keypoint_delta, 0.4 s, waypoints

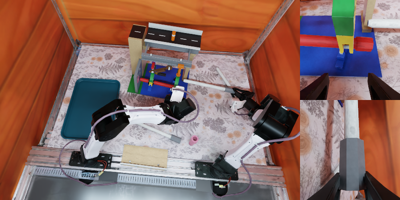R 476 858 513, -47 23 85, 7 -95 30, 28. L 142 829 460, 15 52 84, 98 2 -18, 49. Camera 940, 1 88 47, 100 -2 0

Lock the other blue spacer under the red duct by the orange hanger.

R500486500484456502480509483 L500500500504501499495500501
